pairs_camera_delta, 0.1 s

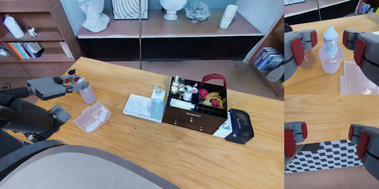R 542 293 413, 1 63 77, 87 37 -32, 106. L -370 -83 845, 50 -25 83, 81 48 -34, 67. Base. Head 27 52. Camera 790, -1 -62 -79

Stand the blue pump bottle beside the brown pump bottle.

R: position x=+0 y=+0 z=+0 rotation rx=+0.0 ry=+0.0 rz=+0.1 grip=-1 | L: position x=+1 y=+1 z=-7 rotation rx=-0.3 ry=+0.7 rz=-0.2 grip=+1 | base forward=+0 left=+0 turn_left=+0.0
